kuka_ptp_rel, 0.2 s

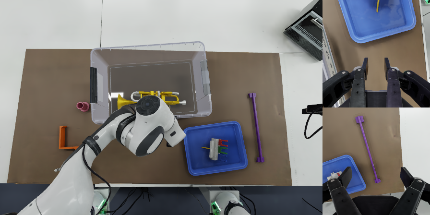R joints -11 -2 -11 -102 -1 101 -9, 518 -604 303, 0 0 -100, -19 -98 0, 89. L joints -17 17 -30 -100 -19 115 62, 422 -74 170, -29 -32 -90, -96 15 25, 32. Camera 460 4 891, 13 -1 -99, 1 -100 1

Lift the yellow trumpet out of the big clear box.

L: PTP_REL {A1 3.25, A2 4.01, A3 -1.07, A4 5.02, A5 -4.78, A6 -5.18, A7 5.70}
L: GRIP(40.5)
